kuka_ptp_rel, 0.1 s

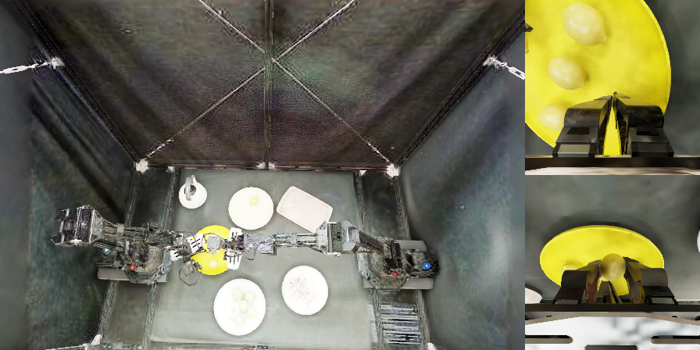R joints -2 42 -21 0 40 -1, 22 155 50, 1 47 -88, -100 2 0, 27. L joints 10 -18 74 3 13 71, 37 263 16, 6 -34 -94, -42 84 -34, 0. Camera -233 1 1252, 45 1 -89, 3 -100 0

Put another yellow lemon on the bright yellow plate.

R: PTP_REL {A1 0.11, A2 0.42, A3 -0.15, A4 -0.12, A5 -0.28, A6 0.18}
R: GRIP(0.0)
L: PTP_REL {A1 -0.15, A2 0.00, A3 -0.03, A4 0.55, A5 0.13, A6 -0.67}
